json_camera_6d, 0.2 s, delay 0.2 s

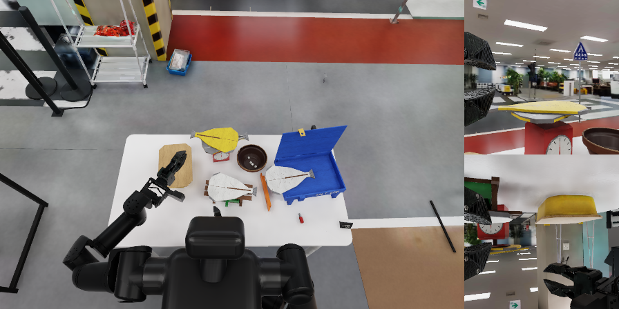R -79 257 1315, -31 -84 45, 4 -49 -87, 25. L -225 -5 1304, 50 -75 43, -2 49 87, 25. Camera 1374, 2 -49 -87
{"right": {"position": [-0.079, 0.257, 1.315], "rotation": [-0.949, 0.258, -0.182, 0.036, -0.486, -0.873], "gripper": 0.025}, "left": {"position": [-0.225, -0.005, 1.304], "rotation": [0.865, 0.444, -0.233, -0.017, 0.491, 0.871], "gripper": 0.025}}

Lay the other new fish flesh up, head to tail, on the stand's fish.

{"right": {"position": [-0.027, 0.251, 1.320], "rotation": [-0.987, 0.124, -0.105, 0.031, -0.493, -0.870], "gripper": 0.026}, "left": {"position": [-0.225, -0.005, 1.304], "rotation": [0.865, 0.444, -0.233, -0.018, 0.491, 0.871], "gripper": 0.026}}
